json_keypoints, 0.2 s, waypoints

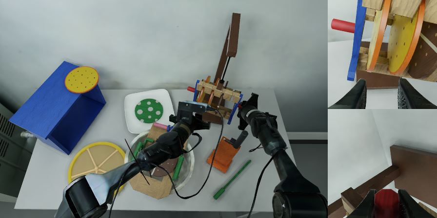R 458 -310 189, 74 -4 -68, -64 29 -71, 17. L 396 -111 247, 76 -41 -50, -35 -91 22, 26. Camera -2 -11 944, 51 2 -86, 0 -100 -2
{"right": {"points": [370.1, -304.9, 269.7, 470.1, -315.2, 201.7, 446.5, -304.5, 175.4]}, "left": {"points": [304.8, -61.5, 307.3, 388.6, -131.3, 252.3, 404.4, -89.7, 242.4]}}

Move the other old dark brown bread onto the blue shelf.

{"right": {"points": [370.7, -304.6, 270.2, 465.3, -312.7, 196.2, 452.5, -306.8, 181.9]}, "left": {"points": [287.7, -105.0, 293.5, 378.9, -171.2, 246.4, 396.1, -129.1, 242.7]}}
